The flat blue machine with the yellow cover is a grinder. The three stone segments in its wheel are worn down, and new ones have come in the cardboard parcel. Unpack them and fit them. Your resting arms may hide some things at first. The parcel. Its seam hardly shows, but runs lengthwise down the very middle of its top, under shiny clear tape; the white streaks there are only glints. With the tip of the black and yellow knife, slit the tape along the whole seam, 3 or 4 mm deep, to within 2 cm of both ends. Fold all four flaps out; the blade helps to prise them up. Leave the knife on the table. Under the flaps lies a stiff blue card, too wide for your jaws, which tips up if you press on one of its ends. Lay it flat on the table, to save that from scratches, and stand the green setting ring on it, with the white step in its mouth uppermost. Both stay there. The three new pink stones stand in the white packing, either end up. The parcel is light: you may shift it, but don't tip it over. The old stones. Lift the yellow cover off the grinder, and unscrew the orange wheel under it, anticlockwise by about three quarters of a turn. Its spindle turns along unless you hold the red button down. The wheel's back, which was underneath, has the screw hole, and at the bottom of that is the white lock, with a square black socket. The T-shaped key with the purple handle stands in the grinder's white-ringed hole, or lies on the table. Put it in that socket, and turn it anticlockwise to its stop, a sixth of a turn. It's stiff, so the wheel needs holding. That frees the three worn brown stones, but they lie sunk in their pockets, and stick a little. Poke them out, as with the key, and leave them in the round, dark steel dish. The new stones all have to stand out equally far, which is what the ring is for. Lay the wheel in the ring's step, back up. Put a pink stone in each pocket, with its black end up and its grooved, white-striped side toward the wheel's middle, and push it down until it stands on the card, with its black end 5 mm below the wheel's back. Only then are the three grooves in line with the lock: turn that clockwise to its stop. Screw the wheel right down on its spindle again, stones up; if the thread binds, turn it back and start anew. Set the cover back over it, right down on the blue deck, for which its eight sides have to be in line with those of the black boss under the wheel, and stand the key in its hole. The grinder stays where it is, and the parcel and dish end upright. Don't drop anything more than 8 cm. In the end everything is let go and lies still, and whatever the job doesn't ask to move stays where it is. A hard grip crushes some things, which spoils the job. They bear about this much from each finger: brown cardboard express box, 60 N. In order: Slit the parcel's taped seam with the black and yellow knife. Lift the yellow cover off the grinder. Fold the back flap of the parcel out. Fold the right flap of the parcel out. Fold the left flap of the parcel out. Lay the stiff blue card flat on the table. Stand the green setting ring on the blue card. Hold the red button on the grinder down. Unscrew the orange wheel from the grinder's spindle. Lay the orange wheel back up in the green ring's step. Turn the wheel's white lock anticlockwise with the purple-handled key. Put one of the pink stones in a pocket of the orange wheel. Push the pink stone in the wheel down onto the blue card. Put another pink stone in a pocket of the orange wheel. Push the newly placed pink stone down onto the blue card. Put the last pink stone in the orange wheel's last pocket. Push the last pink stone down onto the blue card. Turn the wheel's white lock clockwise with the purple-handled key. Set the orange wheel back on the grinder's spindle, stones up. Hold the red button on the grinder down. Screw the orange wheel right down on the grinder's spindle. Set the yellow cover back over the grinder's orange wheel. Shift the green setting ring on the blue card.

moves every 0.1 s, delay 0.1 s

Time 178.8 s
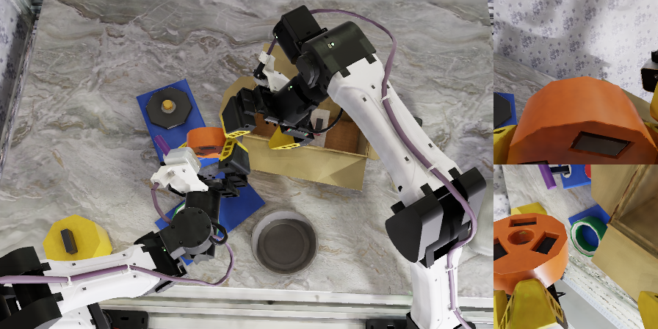C570 R499682327438575477576565507092 L483683329507502600588454495080

R489440510518503520500 L505472498509498492490
R490439511518502520500 L505471498509498492490
R489440513520501520500 L502472498509498491490
R489441514521501520500 L500472497509498490490
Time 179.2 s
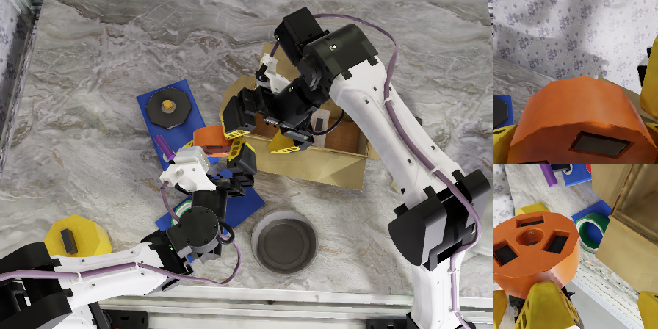C570 R499681326437574476575566502092 L486683330507501600590458494080

R490442514522500520500 L497471497509498488490
R490442514522500519500 L497471497509498488490
R490442514522500519500 L497472497509498487490
R491445513521500518500 L497472497509498487490
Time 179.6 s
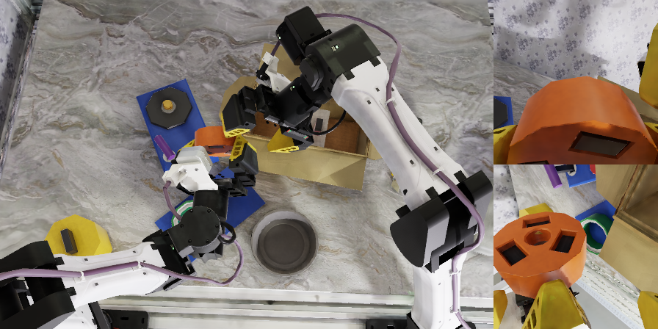C570 R499679326434572478574568502092 L486683330507501600591459494080

R491454512519499515500 L497474497508498488490
R491466512516499511500 L498477498507499489490
R492480512512499508500 L498482498505500491490
R493492510508500504500 L498486499504500493490
